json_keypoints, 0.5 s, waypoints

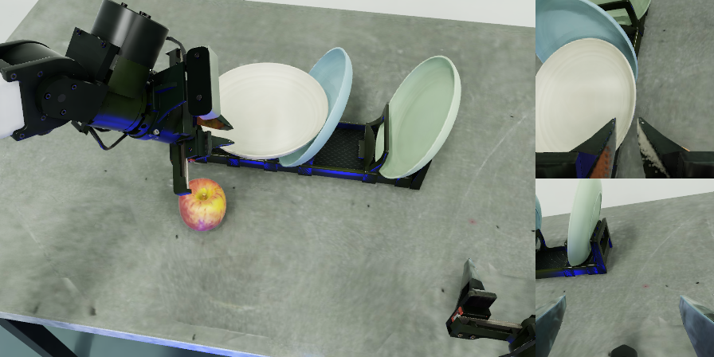R 238 -270 113, 96 12 -26, 8 -98 -18, 88. L 341 82 177, 47 -52 -72, -88 -23 -41, 16. Camera -36 -38 614, 59 10 -80, 17 -99 0
{"right": {"points": [123.2, -285.3, 144.5, 233.9, -217.5, 122.6, 242.4, -323.3, 103.7]}, "left": {"points": [284.9, 144.7, 262.6, 325.1, 78.2, 169.4, 356.9, 86.4, 184.2]}}

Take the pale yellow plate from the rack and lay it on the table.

{"left": {"points": [288.9, 149.7, 247.3, 329.0, 105.0, 140.7, 367.3, 99.8, 167.8]}}
